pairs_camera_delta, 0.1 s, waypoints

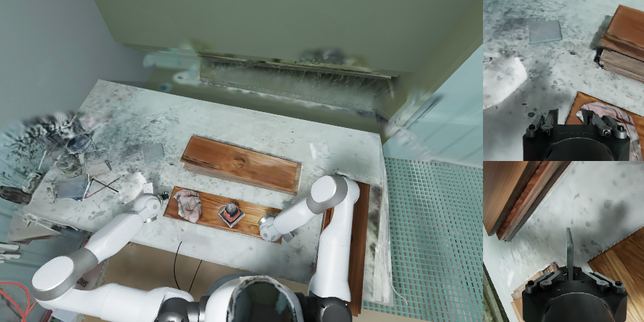R 249 258 1285, 42 -7 91, -64 69 34, 7. L -401 165 1261, -10 -6 99, 98 -15 9, 40. Camera 1355, 1 -47 -88

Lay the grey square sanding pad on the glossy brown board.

R: position x=-73 y=+25 z=-22 rotation rx=+3.6 ry=-11.6 rz=-27.4 grip=-7 | L: position x=+0 y=+0 z=+0 rotation rx=+0.2 ry=+0.1 rz=+0.2 grip=+1
